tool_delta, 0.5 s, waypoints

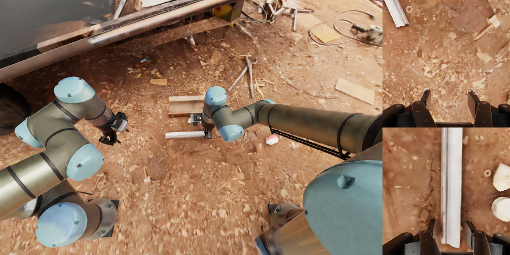R 75 740 330, -4 100 -1, -5 0 100, 46. L -309 616 261, 0 100 0, -35 0 -93, 56. Camera 759, 0 90 44, 100 0 0

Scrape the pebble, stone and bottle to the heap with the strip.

R498500505500500500458 L500500500500500500501
